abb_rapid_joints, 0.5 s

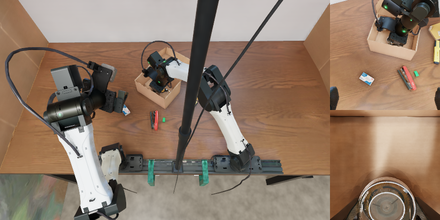R joints 41 138 109 -42 -5 -14, 399 102 30, 19 26 -95, 81 -58 0, 47. L joints 15 46 78 -81 28 28, 168 224 353, 70 -28 -66, -37 -93 0, 91. Camera -182 41 890, 46 2 -89, 1 -100 -2
T_ROB_R: MoveAbsJ [41.2,138.2,108.7,-42.3,-4.6,-13.7], vmax, fine, tool0;
T_ROB_R: g_MoveTo 47.1;
T_ROB_L: MoveAbsJ [15.2,46.0,77.7,-81.1,28.4,28.1], vmax, fine, tool0;
T_ROB_L: g_MoveTo 90.8;

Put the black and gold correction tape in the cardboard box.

T_ROB_R: MoveAbsJ [41.2,138.2,107.3,-41.7,-4.6,-13.7], vmax, fine, tool0;
T_ROB_R: g_MoveTo 38.1;
